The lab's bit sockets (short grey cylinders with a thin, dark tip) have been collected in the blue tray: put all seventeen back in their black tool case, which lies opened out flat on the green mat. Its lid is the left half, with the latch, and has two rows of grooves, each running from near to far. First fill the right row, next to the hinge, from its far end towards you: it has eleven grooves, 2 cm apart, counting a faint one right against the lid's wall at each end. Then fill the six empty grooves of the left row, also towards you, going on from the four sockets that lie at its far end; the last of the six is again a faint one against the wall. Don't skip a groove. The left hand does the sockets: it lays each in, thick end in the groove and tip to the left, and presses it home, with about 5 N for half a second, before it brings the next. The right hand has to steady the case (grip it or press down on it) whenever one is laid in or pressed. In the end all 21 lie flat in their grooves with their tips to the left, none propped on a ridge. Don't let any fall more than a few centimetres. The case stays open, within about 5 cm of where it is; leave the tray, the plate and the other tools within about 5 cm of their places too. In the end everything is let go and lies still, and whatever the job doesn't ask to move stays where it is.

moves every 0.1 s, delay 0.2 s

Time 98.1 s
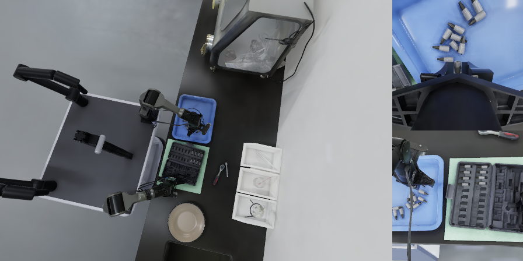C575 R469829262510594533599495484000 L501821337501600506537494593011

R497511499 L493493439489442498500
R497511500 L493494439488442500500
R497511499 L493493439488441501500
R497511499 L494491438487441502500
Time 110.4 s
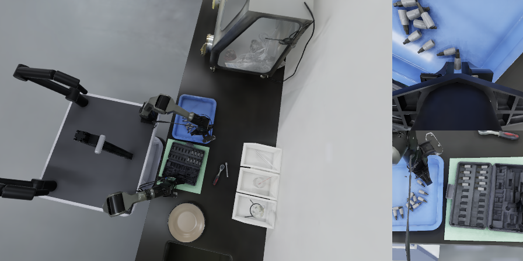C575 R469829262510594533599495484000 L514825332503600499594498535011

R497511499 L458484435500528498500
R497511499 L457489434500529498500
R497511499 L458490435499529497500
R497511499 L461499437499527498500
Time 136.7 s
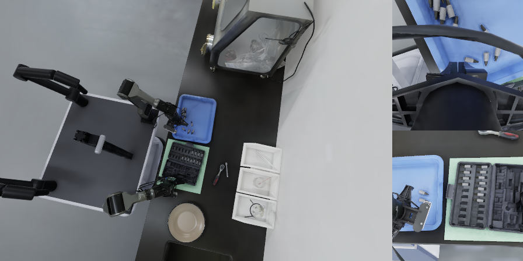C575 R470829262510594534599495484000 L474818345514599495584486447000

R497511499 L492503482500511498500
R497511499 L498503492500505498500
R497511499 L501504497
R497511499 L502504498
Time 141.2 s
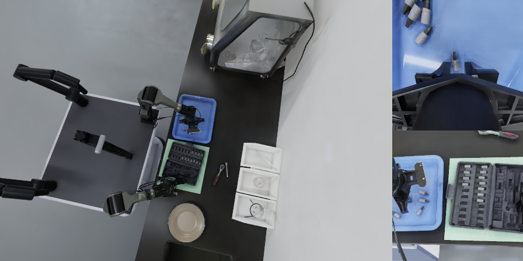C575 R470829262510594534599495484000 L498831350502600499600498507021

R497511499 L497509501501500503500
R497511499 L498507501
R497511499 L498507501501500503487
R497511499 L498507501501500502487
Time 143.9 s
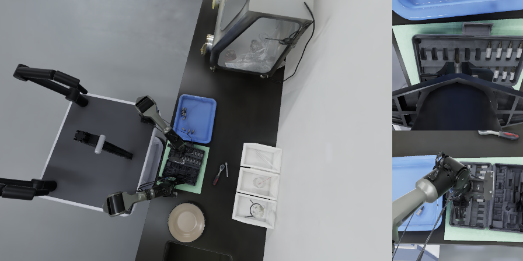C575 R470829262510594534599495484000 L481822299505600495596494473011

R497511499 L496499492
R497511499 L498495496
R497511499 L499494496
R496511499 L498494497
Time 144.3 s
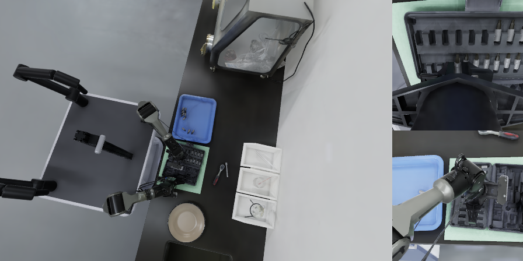C575 R470829262510594534599495484000 L479825294503600497596496472011

R497511499 L498495497
R497511499 L498495498
R497511499 L499496499
R497511499 L500496499
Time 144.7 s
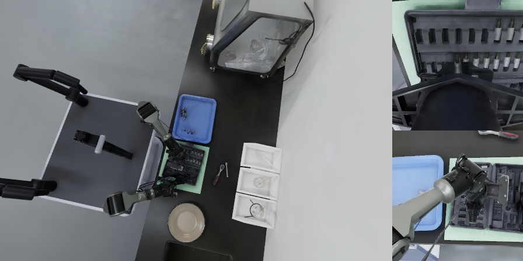C575 R470829262510594534599495484000 L478825293503600497596496472011

R497511499 L500497499
R497511499 L500497499
R497511499 L500497500
R497511499
R497511499
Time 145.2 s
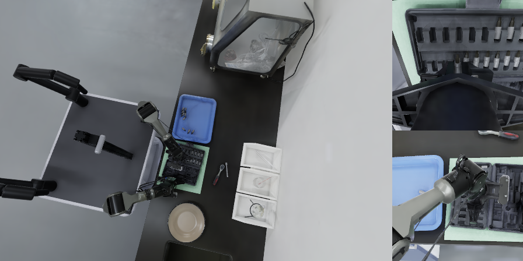C575 R470829262510594534599495484000 L478825293503600496596496472011

R497511499
R497511499
R496511499
R497511499 L500507501502500501500
R497511499 L499513502503500502500
R497511499 L499516503504500503500
R497511499 L498518503505500504500
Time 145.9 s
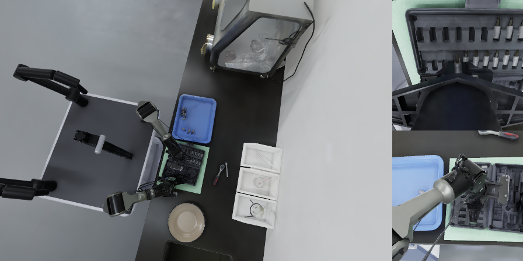C575 R470829262510594534599495484000 L478824293503600496596496472011

R497511499 L499516503504500503500
R497511499 L499512503503500502500
R497511499 L500508502502500501507
R497511499 L500506501501500501507
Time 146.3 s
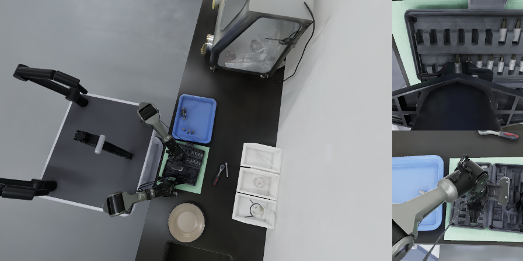C575 R470829262510594534599495484000 L478828293501600500596499472011

R497511499 L501501501500501499500
R497511499 L502496500500503498500
R497511499 L502496499499505496500
R497511499 L503497499499508494500
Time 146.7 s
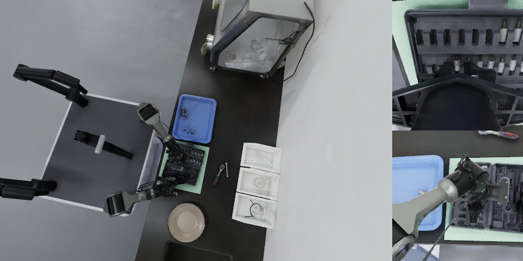C575 R470829262510594534599495484000 L478828293501600500596499472017

R496511499 L507497498497515488500
R497511499 L511497497496522482500
R497511499 L514496495495526478500
R497511499 L515496494495528478500
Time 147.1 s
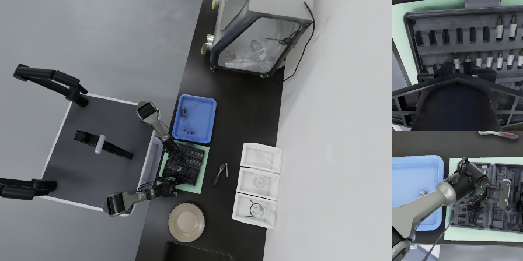C575 R470829262510594534599495484000 L478826293507600497593493464017

R497511499 L514498494496524482500
R497511499 L512501494497519485500
R497511499 L509501494498512490500
R497511499 L507501494498507494500
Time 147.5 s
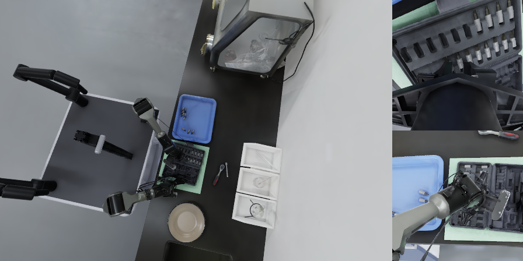C575 R470829262510594534599495484000 L481825293524597489577474442017

R496511499 L506500494498505496500
R497511499 L505500495498504497500
R497511499 L505500496499503497500
R497511499 L504500496499503497500
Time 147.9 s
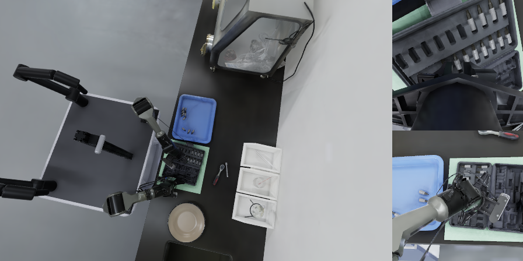C575 R470829262510594534599495484000 L482826293527595487572471437017

R497511499 L503505498500502498500
R496511499 L501511499502502500500
R497511499 L500514501503501501500
R497511499 L499516502504500502500
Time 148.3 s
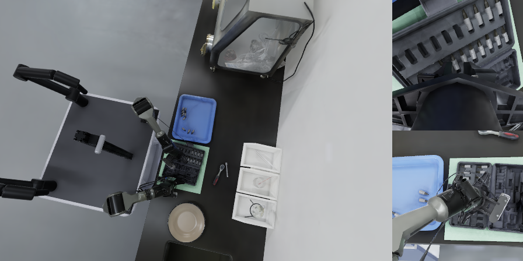C575 R470829262510594534599495484000 L483826292529595485570469436017

R497511499 L499512501503500502500
R497511499 L499510501
R497511499 L499510501
R497511499 L499510501
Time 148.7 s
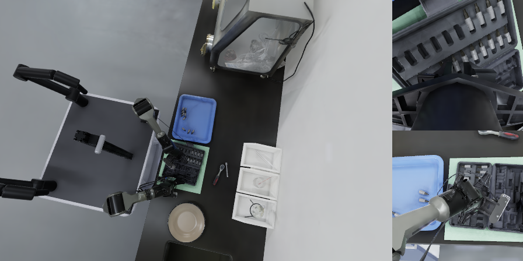C575 R470829262510594534599495484000 L483827292528595486570470436017

R497511499 L499510501
R497511499 L499510501
R496511499 L499510502
R497511499 L499510502
R497511499 L499499502
R497511499 L499488502
R496511499 L499479508499495501505
R497511499 L500471514495490501505
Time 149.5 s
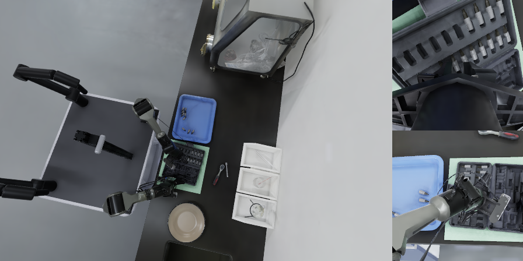C575 R470829262510594534599495484000 L483827292528595487570470435017

R497511499 L501477532493475504500
R497511499 L502487549494461510500
R497511499 L502497564495448514500
R497511499 L502501570495442516500
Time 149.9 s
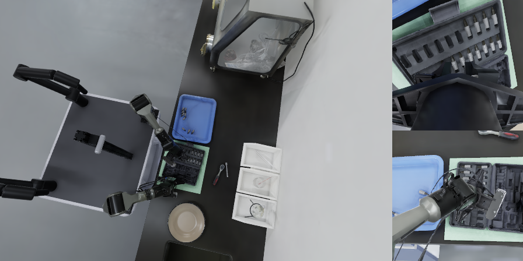C575 R470829262510594534599495484000 L483820297529595486578468446021

R497511499 L501501572495437515500
R496511499 L500501572495435515500
R497511499 L498513569498435517500
R497511499 L497524565501436520500
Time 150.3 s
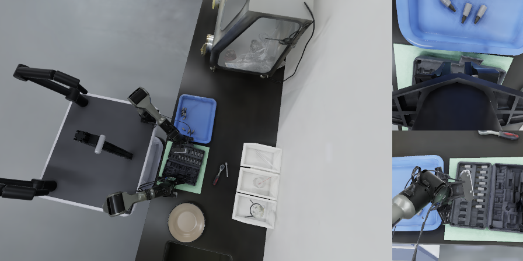C575 R470829262510594534599495484000 L485819319521598497598479506021

R497511499 L495526549502451518500
R497511499 L493524534503465516500
R497511499 L491516518502481512500
R497511499 L490510509502490509500
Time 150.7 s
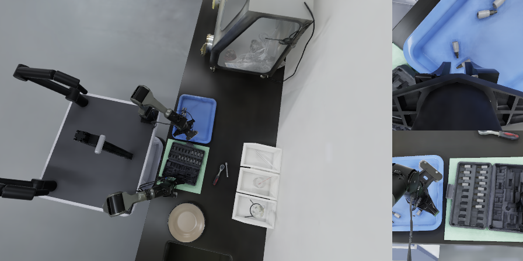C575 R470829262510594534599495484000 L487823338507600504576492564021

R497511499 L491506504501495507500
R496511499 L491505503501496506500
R497511499 L491504503501497506500
R497511499 L492504504501497506500
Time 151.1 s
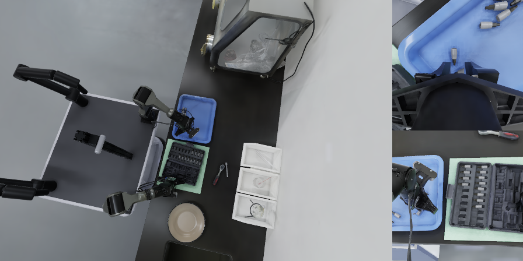C575 R470829262510594534599495484000 L487825340503600505570494571021

R497511499 L493504503501498505500
R497511499 L496502502501499503500
R497511499 L498501501
R497511499
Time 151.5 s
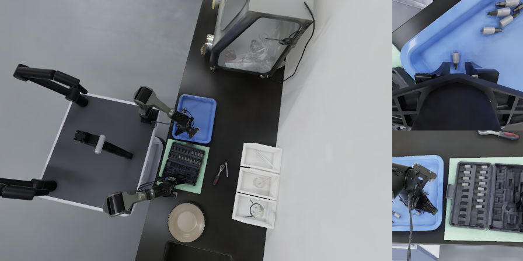C575 R470829262510594534599495484000 L485826341498600506569497573021

R497511499
R497511499
R497511499 L498507501501500503500
R497511499 L496515502503500506500
R497511499 L494518503503500507500
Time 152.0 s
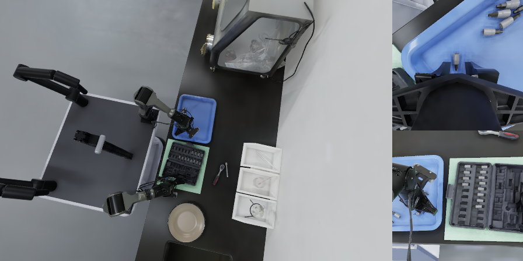C575 R470829262510594534599495484000 L485827341497600507568497573021

R497511499 L494516503503500506500
R496511499 L495511502502500504500
R496511499 L496509502502500503500
R497511499 L497506501
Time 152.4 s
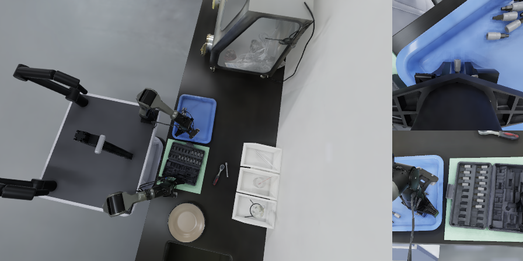C575 R470829262510594534599495484000 L483832342490599510568500573021

R497511499 L497506501
R496511499 L497506501501500502486
R497511499 L497505502501500502486
R497511499 L498505502501500502494
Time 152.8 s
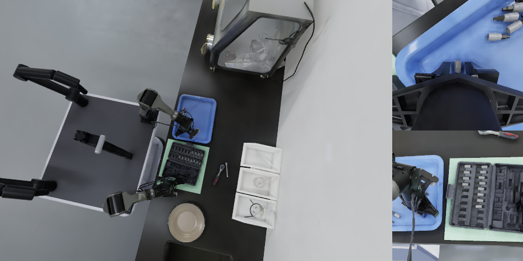C575 R470829262510594534599495484000 L483832342489599510568500573018

R497511499 L498506502
R497511499 L498505502
R497511499 L498505502
R496511499 L498505502
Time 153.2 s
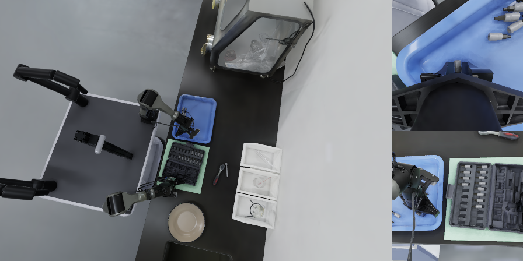C575 R470829262510594534599495484000 L483832342489599510568501574011

R497511499 L498505502
R497511499 L498505502
R497511499 L498505502
R497511499 L498495502
R497511499 L498485502
R497511499 L497477500499498497500
R497511499 L498471497497496492500
R496511499 L497465488494486488500
R496511499 L494465480492477486500
R497511499 L490475469491465490500
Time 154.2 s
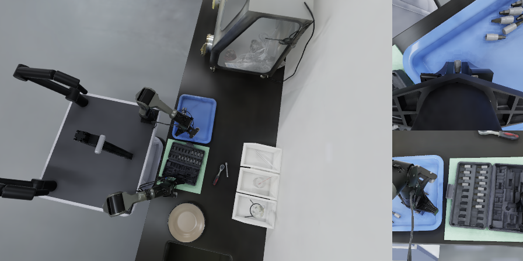C575 R470829262510594534599495484000 L483826341493599508564499576011

R497511499 L489486461491457494500
R497511499 L490494456490451498500
R496511499 L492495453488448499500
R497511499 L494495450487446500500
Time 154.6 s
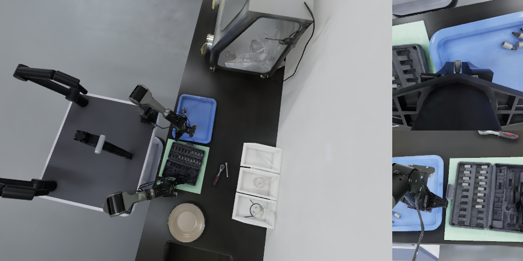C575 R470829262510594534599495484000 L479820331500600501523500597011

R497511499 L495495449487445502500
R497511499 L495495449487445504500
R496511499 L495494448487445506500
R496511499 L495498449489445508500
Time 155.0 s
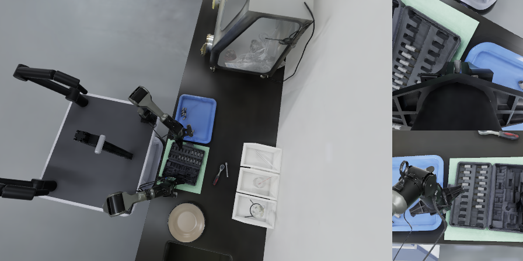C575 R470829262510594534599495484000 L477819318501600492469508595011

R497511499 L495503449490446510500
R497511499 L496507455492453510500
R497511499 L496508461493459509500
R497511499 L498504471495472506500
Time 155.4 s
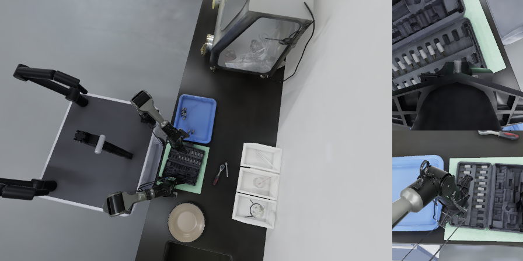C575 R470829262510594534599495484000 L474821304499599485419508559011

R497511499 L499501478496482503500
R497511499 L501497485496491500500
R496511499 L501494489496496499500
R497511499 L501493491496499498500
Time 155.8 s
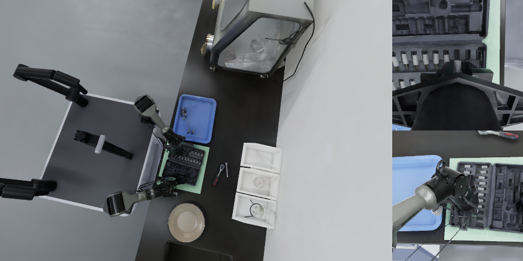C575 R470829262510594534599495484000 L473825297496599484404501529011

R497511499 L501492491496500498500
R496511499 L501492492496500498500
R497511499 L501493492496500498500
R497511499 L501493493496500498500
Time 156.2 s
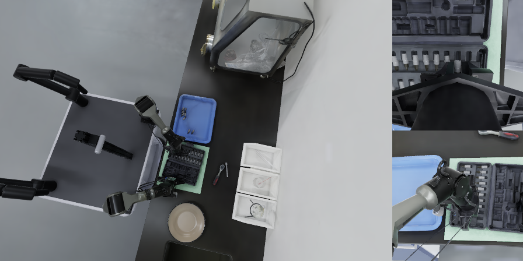C575 R470829262510594534599495484000 L473825297496599484404501528011

R497511499 L501494495497500498500
R497511499 L501495497
R497511499 L501496498
R497511499 L501497499
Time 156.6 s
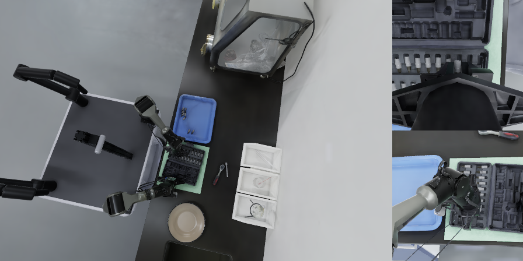C575 R470829262510594534599495484000 L473824295497598481404503528011

R497511499 L500498500
R497511499
R497511499
R496511499
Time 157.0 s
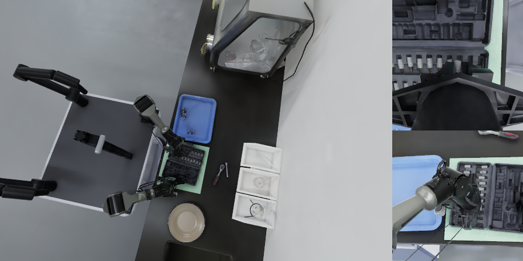C575 R470829262510594534599495484000 L473824295498598480404504528011

R497511499
R497511499 L499507501502500502500
R497511499 L498513503503500503500
R497511499 L498516503504500504500
R496511499 L498518504504500504500
R496511499 L498515503504500503500
